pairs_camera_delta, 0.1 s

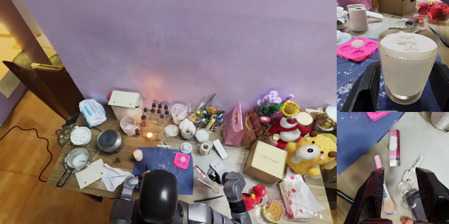R 212 302 976, -39 9 92, 75 -55 37, 33. L -18 335 1006, 98 -8 20, 18 81 -56, 48. Camera 1080, 1 -54 -84

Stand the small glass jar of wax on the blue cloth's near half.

R: position x=+0 y=+0 z=+0 grip=+1 | L: position x=-4 y=+1 z=+3 rotation rx=+0.8 ry=-0.6 rz=-1.3 grip=-28
